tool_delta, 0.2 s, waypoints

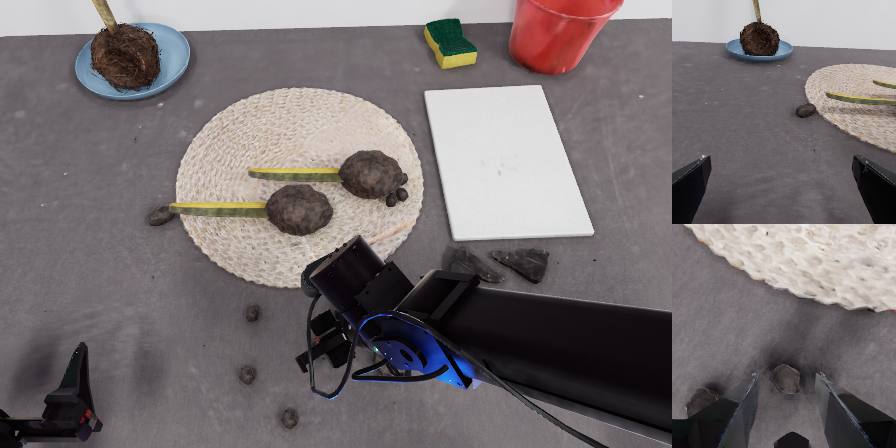R 16 586 229, -23 89 39, 85 -1 53, 36. L -303 489 152, 2 24 97, 100 -6 -1, 92. Camera 602, 0 84 54, 100 0 0

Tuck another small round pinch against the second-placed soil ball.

R501499501501501499472 L500500500
